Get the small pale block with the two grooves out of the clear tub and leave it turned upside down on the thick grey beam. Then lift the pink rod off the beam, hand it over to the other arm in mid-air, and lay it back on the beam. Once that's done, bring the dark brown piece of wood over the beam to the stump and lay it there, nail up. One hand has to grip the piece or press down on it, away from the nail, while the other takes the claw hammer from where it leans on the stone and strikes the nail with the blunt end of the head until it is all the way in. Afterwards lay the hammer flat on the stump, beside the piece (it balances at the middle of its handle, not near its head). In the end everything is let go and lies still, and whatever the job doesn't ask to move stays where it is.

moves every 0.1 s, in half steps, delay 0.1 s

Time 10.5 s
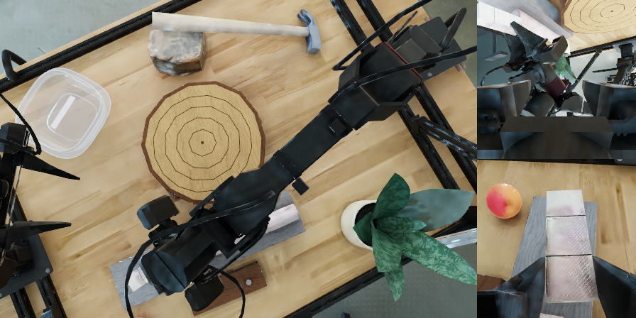C581 R465654224440570461446500584031 L442618251585551487517496598062

R489540494 L482518491496518520500
R499518497 L491510495499508511500
R501506498 L496502500
hold
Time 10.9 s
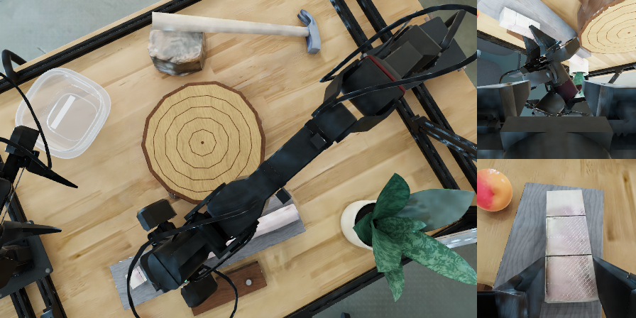C581 R463661223440570462446500584031 L438621249576561477528501596062

R498496499
hold
hold
hold
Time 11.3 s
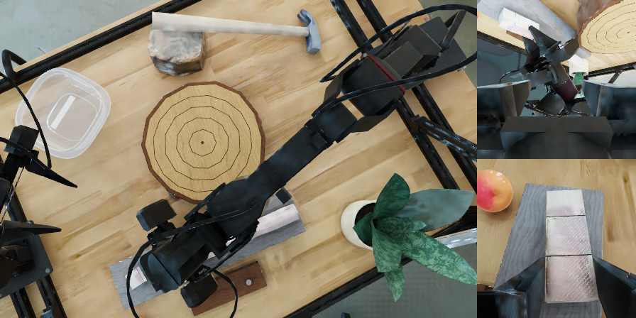C581 R463661223440570462446500584031 L438621249576561477528501596062

hold
R503508499
R500512500
R500512500500500500522
R500504500500500500522
R500502500500500500519
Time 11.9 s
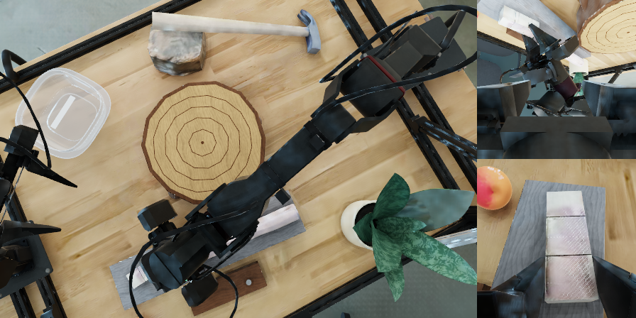C581 R463662223440570462446500584041 L438621249576561477528501596062

hold
hold
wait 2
R506486506
R514468507
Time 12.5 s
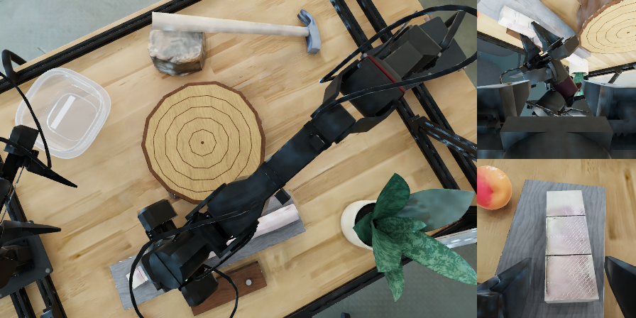C581 R463662223440570462446500584052 L438621249576561477528501596062

R536450517502502496500
R558444524504504493500
R591462534506508485510
R615480540509510480510
